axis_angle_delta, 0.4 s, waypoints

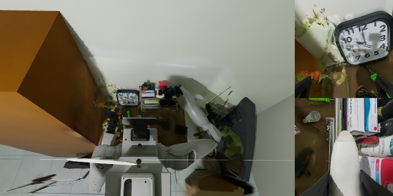R 544 -190 405, 26 48 -84, 95 3 31, 41. L 442 235 321, 92 -2 -39, -15 -94 -32, 89. Camera -107 -28 1520, 49 -2 -87, -1 -100 1

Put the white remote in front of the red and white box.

right position: 1.2 0.4 -0.6; rotation: -0.02 -0.68 0.73 1.2; gripper: 3.6
